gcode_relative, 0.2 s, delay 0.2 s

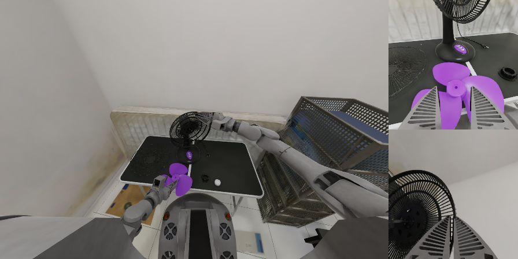R 503 4 447, 58 81 -5, 29 -15 95, 4. L 263 177 84, 77 -23 -60, -29 -96 -1, 69. Base. Camera -108 24 811, 78 0 -62, 0 -100 0

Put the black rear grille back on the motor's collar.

T1 G91 G1 X3.6 Y1.7 Z0.5 A0.0 B0.0 C0.0 S0.0
T2 G91 G1 X0.0 Y0.0 Z0.0 A0.0 B0.0 C0.0 S69.8
